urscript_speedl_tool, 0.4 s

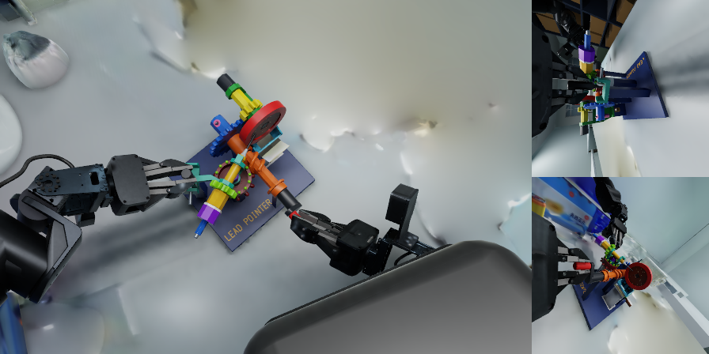R 62 738 110, -82 33 46, 55 68 48, 16. L -136 707 182, 82 51 26, -30 0 95, 17. Camera 907, 0 97 25, 100 0 0

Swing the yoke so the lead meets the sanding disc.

speedl(in_tool([-0.028, 0.004, 0.015, 0.00, 0.00, 0.00]), a=5) # right
rq_move(255) # right
speedl(in_tool([0.000, 0.000, 0.000, 0.00, 0.00, 0.00]), a=5) # left
rq_move(255) # left
